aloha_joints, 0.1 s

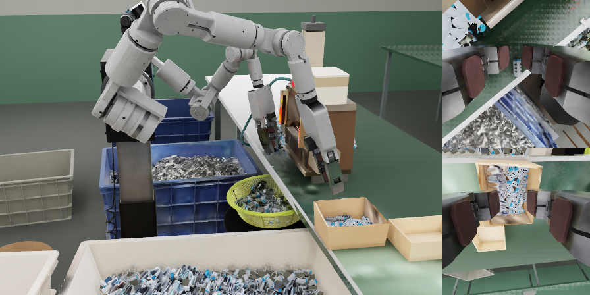R joints 57 65 -63 -83 -39 -56 21, 594 -517 174, 34 8 -94, 0 100 8, 54. L joints -139 -94 130 -99 -32 121 -19, 585 184 25, 20 -16 -97, -64 -77 -1, 32. Camera 84 -1769 769, 13 93 -34, 99 -14 0
[-2.421, -1.647, 2.273, -1.725, -0.562, 2.104, -0.334, 0.31, 0.988, 1.128, -1.102, -1.449, -0.686, -0.982, 0.370, 0.53]

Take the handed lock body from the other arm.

[-2.448, -1.657, 2.262, -1.725, -0.577, 2.129, -0.343, 0.39, 0.988, 1.128, -1.102, -1.449, -0.686, -0.982, 0.369, 0.51]
